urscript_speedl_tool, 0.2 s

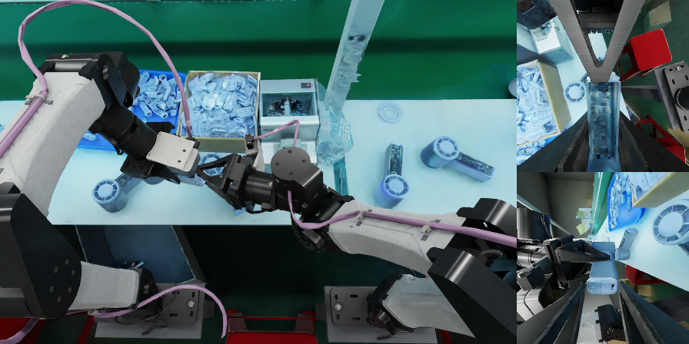R -103 533 221, -93 21 30, 19 98 -8, 43. L -163 549 237, 41 90 -15, -31 -1 -95, 30. Camera 704, -2 92 39, 100 2 0

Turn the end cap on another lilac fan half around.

speedl(in_tool([-0.001, 0.002, 0.002, -0.02, -0.01, 0.00]), a=5) # right
rq_move(164) # right
speedl(in_tool([0.000, 0.000, 0.000, 0.00, 0.00, 0.00]), a=5) # left
rq_move(255) # left
